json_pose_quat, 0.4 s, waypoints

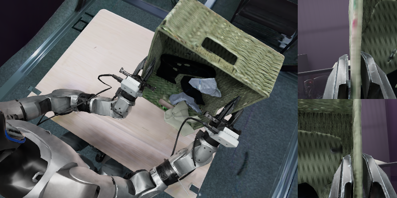R 367 -374 312, 86 -11 50, -4 -99 -15, 10. L 371 -114 298, 87 -11 48, -4 -99 -16, 11. Camera 123 -249 762, 28 16 -94, 49 -87 0
{"right": {"position": [0.367, -0.374, 0.312], "rotation": [0.020, -0.494, 0.074, -0.866], "gripper": 0.010}, "left": {"position": [0.371, -0.114, 0.298], "rotation": [0.022, -0.501, 0.079, -0.861], "gripper": 0.011}}

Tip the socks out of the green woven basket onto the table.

{"right": {"position": [0.333, -0.388, 0.328], "rotation": [0.000, -0.425, 0.080, -0.902], "gripper": 0.000}, "left": {"position": [0.353, -0.125, 0.313], "rotation": [0.010, -0.438, 0.083, -0.895], "gripper": 0.000}}
